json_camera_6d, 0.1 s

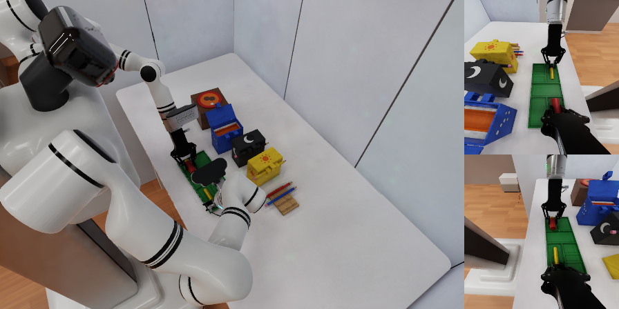R -59 149 926, -28 19 94, 84 -43 33, 15. L -149 34 1009, 28 86 43, -84 44 -33, 22. Camera 847, 0 -61 -80
{"right": {"position": [-0.059, 0.149, 0.926], "rotation": [-0.474, -0.880, 0.042, 0.837, -0.434, 0.334], "gripper": 0.015}, "left": {"position": [-0.149, 0.034, 1.009], "rotation": [0.473, 0.268, -0.839, -0.836, 0.437, -0.332], "gripper": 0.022}}

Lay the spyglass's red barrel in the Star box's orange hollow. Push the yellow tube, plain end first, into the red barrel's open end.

{"right": {"position": [-0.060, 0.141, 0.916], "rotation": [-0.474, -0.880, 0.043, 0.837, -0.434, 0.334], "gripper": 0.000}, "left": {"position": [-0.151, 0.027, 0.998], "rotation": [0.475, 0.269, -0.838, -0.836, 0.435, -0.334], "gripper": 0.000}}
